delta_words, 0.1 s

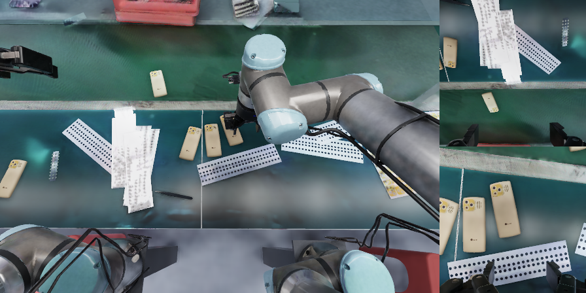R 81 610 317, 0 100 0, 99 0 12, 67. L -367 343 304, 0 89 46, -100 0 -1, 87. Camera 766, 0 92 39, 100 0 0

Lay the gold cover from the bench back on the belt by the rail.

R right 71 up 52 near 14 tipaway 0 open 1
